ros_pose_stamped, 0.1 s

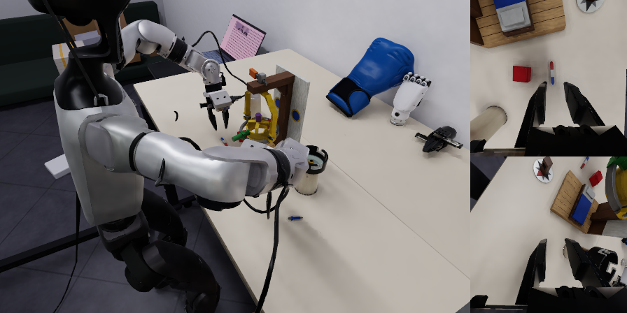R 289 -155 99, 13 53 -84, 79 45 41, 29. L 312 144 56, -1 -35 -94, -99 14 -4, 27. Camera -11 -546 585, 36 67 -65, 88 -48 -1
right_pose: {position: {x: 0.2889, y: -0.1547, z: 0.0986}, orientation: {x: -0.444, y: -0.850, z: -0.276, w: 0.065}}
right_gripper: {position: 0.0288}
left_pose: {position: {x: 0.3120, y: 0.1438, z: 0.0559}, orientation: {x: 0.643, y: -0.745, z: 0.131, w: 0.122}}
left_gripper: {position: 0.0270}

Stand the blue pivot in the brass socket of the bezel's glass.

right_pose: {position: {x: 0.2944, y: -0.1726, z: 0.0892}, orientation: {x: -0.394, y: -0.894, z: -0.213, w: 0.030}}
right_gripper: {position: 0.0293}
left_pose: {position: {x: 0.3168, y: 0.1541, z: 0.0541}, orientation: {x: 0.669, y: -0.724, z: 0.120, w: 0.122}}
left_gripper: {position: 0.0282}
